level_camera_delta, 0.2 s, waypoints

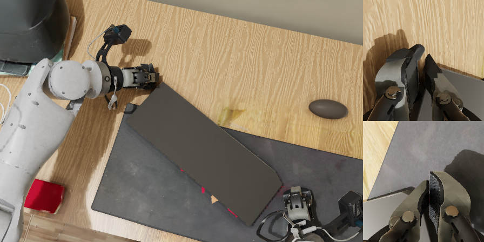R 258 848 86, 16 63 76, 35 69 -64, 0. L -66 849 359, 71 64 31, 71 -67 -23, 0. Camera 873, 0 96 28, 100 0 0

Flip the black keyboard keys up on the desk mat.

R499506500500500500500 L500505499500500500500
